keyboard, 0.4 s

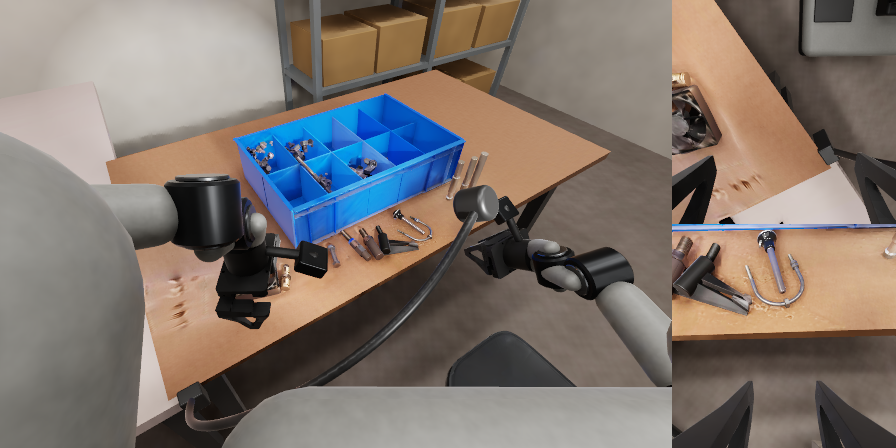R 306 546 461, -40 64 66, 86 0 52, 40. L -117 450 279, 1 100 -3, 1 -3 -100, 89. Base. Camera 634, 1 72 70, 100 -1 0

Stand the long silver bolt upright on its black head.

B 10 -10 2.2
